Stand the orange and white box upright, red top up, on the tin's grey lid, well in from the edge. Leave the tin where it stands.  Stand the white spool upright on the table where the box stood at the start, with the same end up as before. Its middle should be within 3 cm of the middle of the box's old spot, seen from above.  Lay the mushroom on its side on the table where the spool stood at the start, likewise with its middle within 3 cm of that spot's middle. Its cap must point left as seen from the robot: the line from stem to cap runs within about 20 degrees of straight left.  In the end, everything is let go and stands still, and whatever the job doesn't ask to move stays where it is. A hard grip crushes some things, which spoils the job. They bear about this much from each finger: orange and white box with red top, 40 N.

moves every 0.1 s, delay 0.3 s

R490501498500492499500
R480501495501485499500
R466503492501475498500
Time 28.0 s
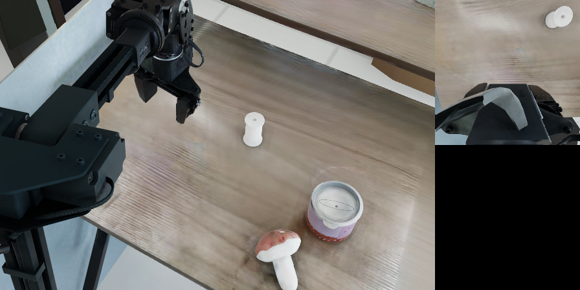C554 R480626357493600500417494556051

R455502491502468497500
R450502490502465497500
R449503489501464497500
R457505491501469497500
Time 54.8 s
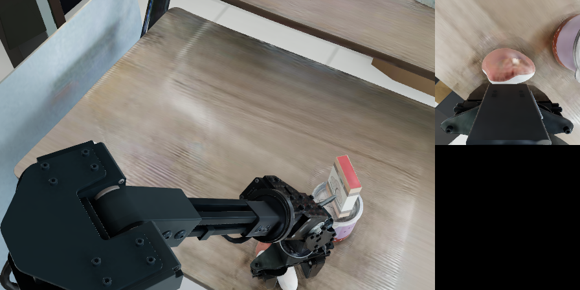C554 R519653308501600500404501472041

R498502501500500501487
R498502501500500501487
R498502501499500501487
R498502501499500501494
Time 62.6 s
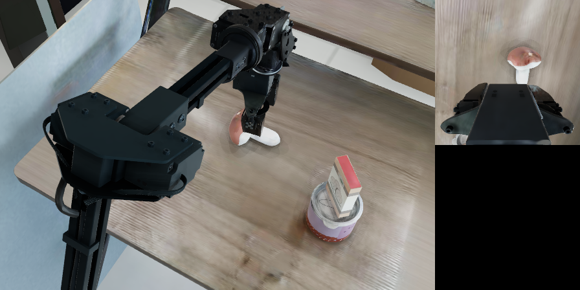C554 R511633356501600500466500406050

hold
hold
hold
hold
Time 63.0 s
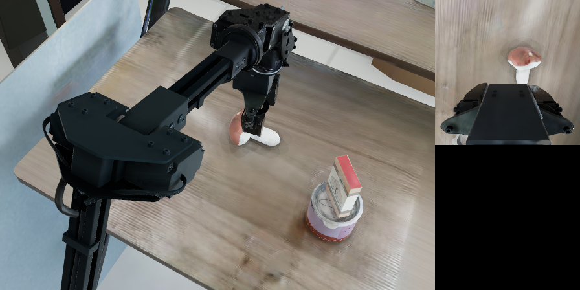C554 R511633356501600500466500406050

hold
hold
hold
hold
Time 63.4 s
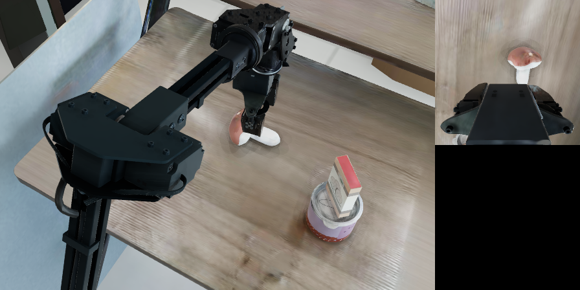C554 R511633356500600500466500406050

hold
hold
hold
hold
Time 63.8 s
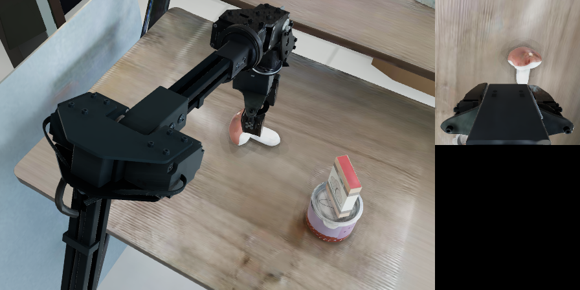C554 R511633356500600499466500406050

done
